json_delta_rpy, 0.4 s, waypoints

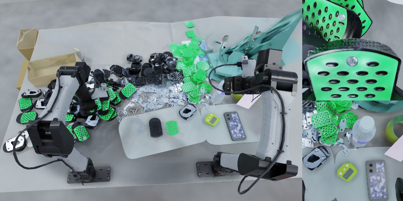R 276 -350 309, 49 1 -87, 0 -100 -1, 98. L 284 286 160, -8 -1 -100, -92 -38 8, 65. Camera -103 11 924, 47 -1 -88, -4 -100 -1

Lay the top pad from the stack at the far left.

{"left": {"position": {"x": -76.8, "y": -7.9, "z": -19.2}, "rotation": {"roll": 1.1, "pitch": -2.3, "yaw": 30.8}, "grip": 0.53}}
